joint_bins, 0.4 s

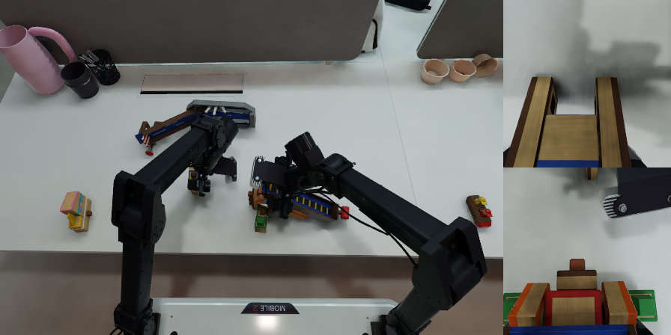R joints 35 101 77 -36 -26 -41, 318 0 116, 9 61 -78, 99 -14 0, 67. L joints -24 126 106 -78 -24 62, 390 209 56, 1 42 -91, -100 -3 -2, 63. Camera 2 7 865, 46 4 -89, 1 -100 -4

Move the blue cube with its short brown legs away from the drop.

128 128 128 128 128 128 77 128 126 126 132 127 128 238
